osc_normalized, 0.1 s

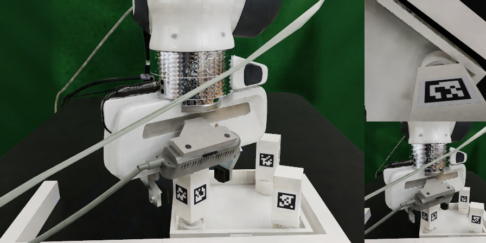R 606 -5 80, 2 -1 -100, 55 -83 2, 79. Camera 991 -19 283, -95 1 -31, 2 100 -3

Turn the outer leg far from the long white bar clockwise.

[-0.001, 0.002, -0.007, 0.003, 0.001, -0.001, -1.00]
